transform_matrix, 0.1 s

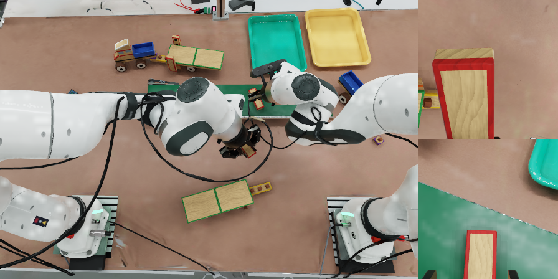R 455 -151 150, 45 19 -87, 36 -93 -2, 54. L 191 -89 261, -12 -42 -90, 51 -80 31, 31. Camera -22 4 1024, 31 4 -95, 1 -100 -4
right matrix: 0.818 0.361 0.448 0.455 0.307 -0.933 0.190 -0.151 0.486 -0.018 -0.874 0.150; gripper: 0.054
left matrix: 0.853 0.509 -0.117 0.191 0.421 -0.803 -0.423 -0.089 -0.309 0.311 -0.899 0.261; gripper: 0.031

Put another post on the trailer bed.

right matrix: 0.814 0.345 0.468 0.464 0.297 -0.938 0.176 -0.153 0.500 -0.004 -0.866 0.147; gripper: 0.053
left gripper: 0.000
